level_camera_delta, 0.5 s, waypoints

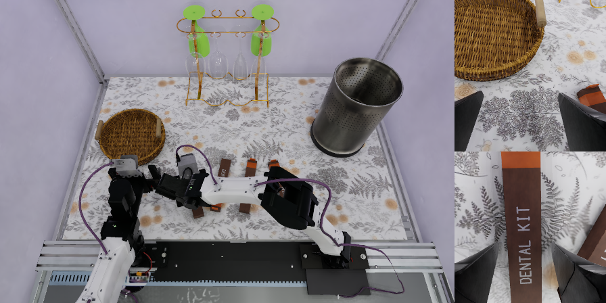R -120 923 373, -14 79 59, 97 -2 25, 62. L -279 858 429, 0 23 97, 99 -10 2, 91. Camera 943, 0 86 50, 100 1 0

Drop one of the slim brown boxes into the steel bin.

R499497499499498500438 L500500500
